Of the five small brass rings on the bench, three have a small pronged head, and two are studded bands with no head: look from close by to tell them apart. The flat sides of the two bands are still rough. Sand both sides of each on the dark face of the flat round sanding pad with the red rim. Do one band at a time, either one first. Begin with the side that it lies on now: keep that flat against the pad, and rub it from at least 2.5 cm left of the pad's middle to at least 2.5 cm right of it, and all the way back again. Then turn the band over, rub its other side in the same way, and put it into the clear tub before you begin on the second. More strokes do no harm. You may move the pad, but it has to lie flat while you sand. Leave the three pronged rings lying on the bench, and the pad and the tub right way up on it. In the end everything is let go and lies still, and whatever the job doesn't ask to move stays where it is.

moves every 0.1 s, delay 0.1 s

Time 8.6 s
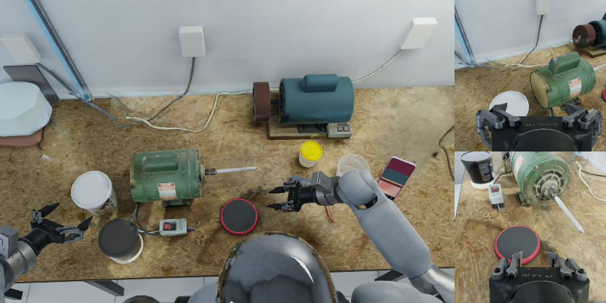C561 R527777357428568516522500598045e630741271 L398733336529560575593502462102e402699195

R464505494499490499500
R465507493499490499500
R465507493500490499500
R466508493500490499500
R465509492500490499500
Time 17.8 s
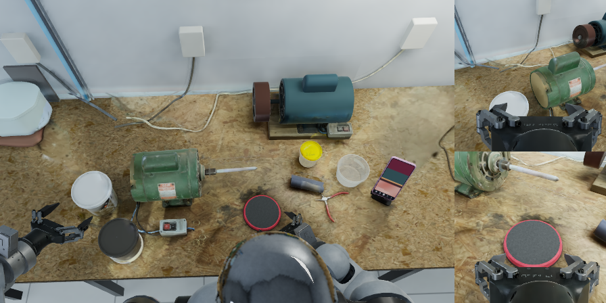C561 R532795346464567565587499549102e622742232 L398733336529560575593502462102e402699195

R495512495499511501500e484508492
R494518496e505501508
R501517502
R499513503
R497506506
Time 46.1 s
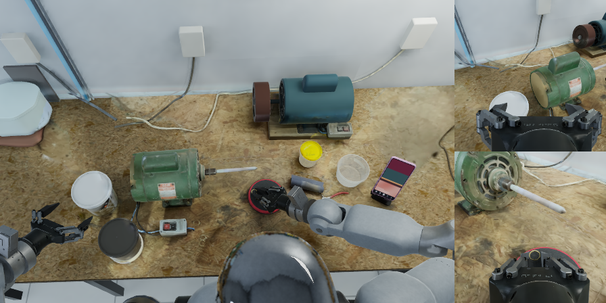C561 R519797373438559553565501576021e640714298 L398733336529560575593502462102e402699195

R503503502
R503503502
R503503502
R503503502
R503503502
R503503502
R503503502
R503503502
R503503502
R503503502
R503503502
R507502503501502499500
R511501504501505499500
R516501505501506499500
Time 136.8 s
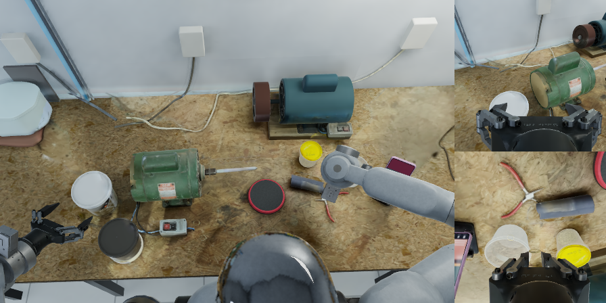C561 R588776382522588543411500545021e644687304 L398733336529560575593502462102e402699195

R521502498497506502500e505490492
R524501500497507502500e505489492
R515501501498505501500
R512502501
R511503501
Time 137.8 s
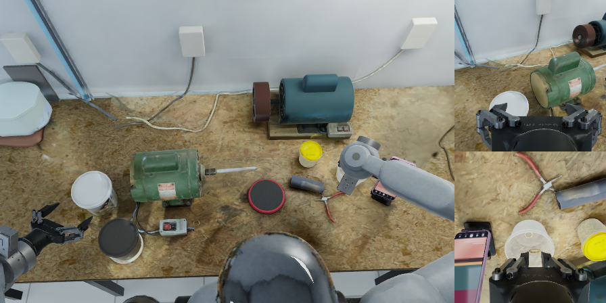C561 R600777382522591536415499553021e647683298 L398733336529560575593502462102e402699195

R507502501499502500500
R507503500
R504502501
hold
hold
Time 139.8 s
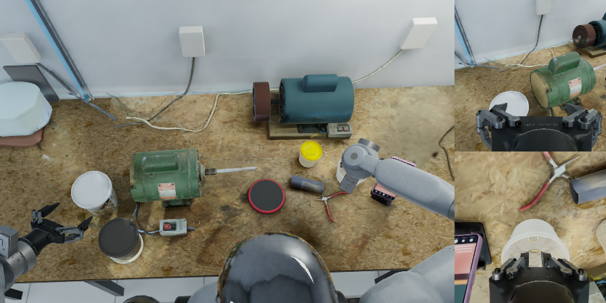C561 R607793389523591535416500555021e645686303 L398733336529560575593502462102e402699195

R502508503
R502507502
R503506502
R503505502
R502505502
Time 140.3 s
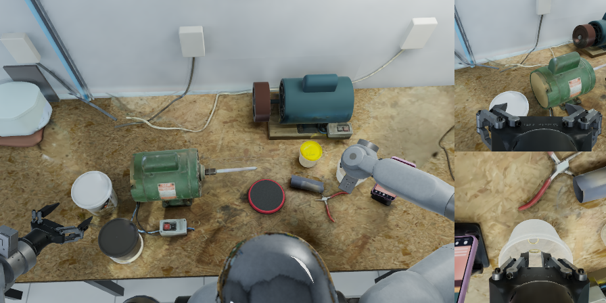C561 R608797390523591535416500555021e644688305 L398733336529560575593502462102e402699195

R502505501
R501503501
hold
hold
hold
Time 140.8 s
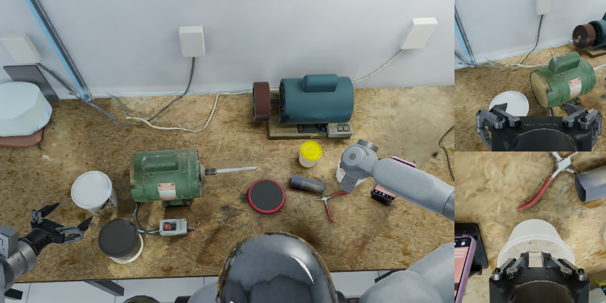C561 R608798391523591535416500555021e643688305 L398733336529560575593502462102e402699195

R500497499500500500514
R499493497500500500509
R495477491500500500505
R490462486
R485451485
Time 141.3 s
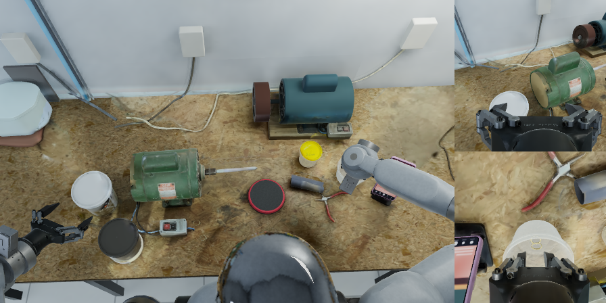C561 R608793388523591534417501555031e645686303 L398733336529560575593502462102e402699195

R484449483
R486452484
R487455485
R492474492
R496490499
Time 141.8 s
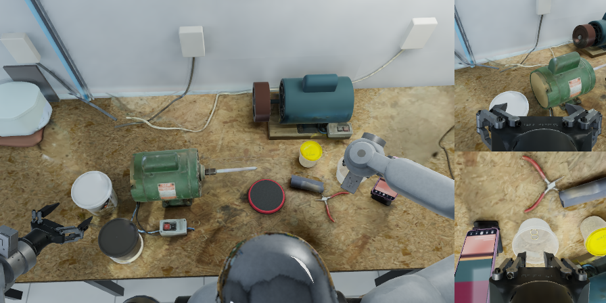C561 R601771380523591535416500555030e648681296 L398733336529560575593502462102e402699195

hold
hold
hold
hold
hold
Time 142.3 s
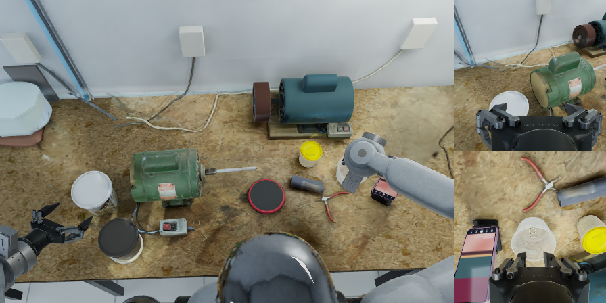C561 R601770380523591535416500555030e648680296 L398733336529560575593502462102e402699195

hold
hold
hold
hold
hold
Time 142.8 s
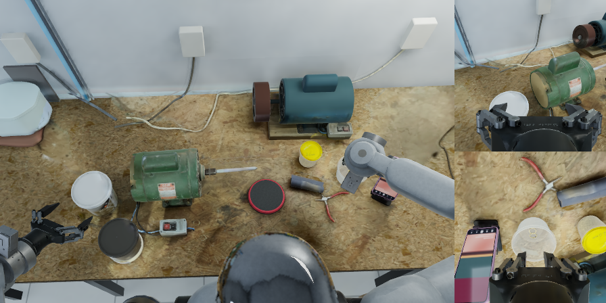C561 R601770380523591535416500555030e648680296 L398733336529560575593502462102e402699195

hold
hold
hold
hold
hold
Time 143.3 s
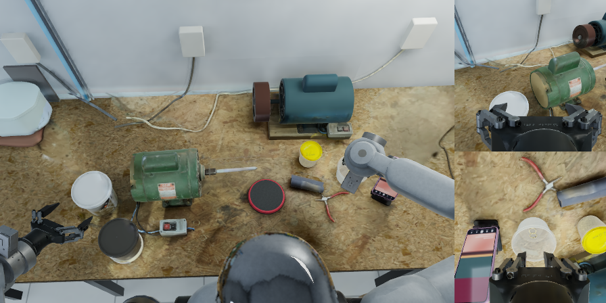C561 R601770380523591535416500555030e648680296 L398733336529560575593502462102e402699195

done
